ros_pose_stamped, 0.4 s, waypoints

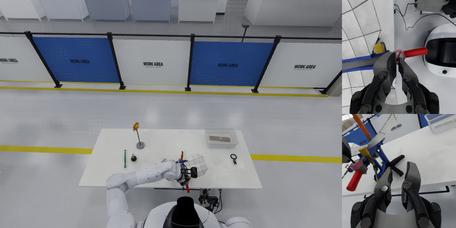R 310 -176 148, 99 13 2, 13 -91 -39, 27. L 348 -57 193, 4 -50 -87, -100 -1 -4, 3. Camera -101 44 1323, 70 2 -71, 3 -100 0
right_pose: {position: {x: 0.3100, y: -0.1761, z: 0.1477}, orientation: {x: -0.692, y: 0.095, z: -0.690, w: 0.189}}
right_gripper: {position: 0.0269}
left_pose: {position: {x: 0.3479, y: -0.0571, z: 0.1929}, orientation: {x: 0.685, y: -0.681, z: 0.196, w: 0.168}}
left_gripper: {position: 0.0034}

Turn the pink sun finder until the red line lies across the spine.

right_pose: {position: {x: 0.3099, y: -0.1760, z: 0.1478}, orientation: {x: -0.692, y: 0.095, z: -0.690, w: 0.189}}
right_gripper: {position: 0.0268}
left_pose: {position: {x: 0.3453, y: -0.0565, z: 0.1928}, orientation: {x: 0.764, y: -0.590, z: 0.222, w: 0.139}}
left_gripper: {position: 0.0000}
